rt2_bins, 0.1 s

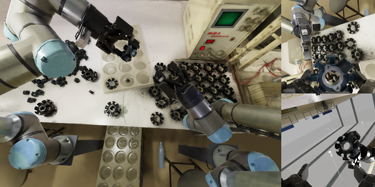R 339 -70 383, 72 65 22, -68 63 38, 87. L 385 60 407, -9 -71 -70, 8 69 -72, 86. Camera 83 -1 745, 37 3 -93, 6 -100 -1

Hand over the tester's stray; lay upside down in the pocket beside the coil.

0 125 122 118 122 155 116 0 134 125 109 139 127 129 119
